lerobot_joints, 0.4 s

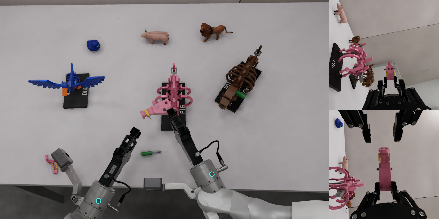R joints 44 36 -97 -106 -27 52 -37, 444 -22 175, 89 43 15, -17 0 99, 22. L joints 8 50 45 -117 -121 -27 -25, 399 67 165, 84 -51 15, -17 1 98, 31. Camera 156 -5 848, 41 0 -91, -3 -100 -1
{"right_j1.pos": 43.6, "right_j2.pos": 36.3, "right_j3.pos": -96.6, "right_j4.pos": -105.6, "right_j5.pos": -27.3, "right_j6.pos": 51.6, "right_j7.pos": -37.4, "right_grip.pos": 30, "left_j1.pos": 8.3, "left_j2.pos": 50.2, "left_j3.pos": 44.7, "left_j4.pos": -116.5, "left_j5.pos": -120.8, "left_j6.pos": -27.3, "left_j7.pos": -24.6, "left_grip.pos": 43}

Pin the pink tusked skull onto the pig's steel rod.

{"right_j1.pos": 42.8, "right_j2.pos": 37.7, "right_j3.pos": -95.4, "right_j4.pos": -107.8, "right_j5.pos": -25.6, "right_j6.pos": 52.7, "right_j7.pos": -37.1, "right_grip.pos": 0, "left_j1.pos": 7.5, "left_j2.pos": 51.8, "left_j3.pos": 44.6, "left_j4.pos": -114.1, "left_j5.pos": -118.7, "left_j6.pos": -24.8, "left_j7.pos": -27.0, "left_grip.pos": 31}
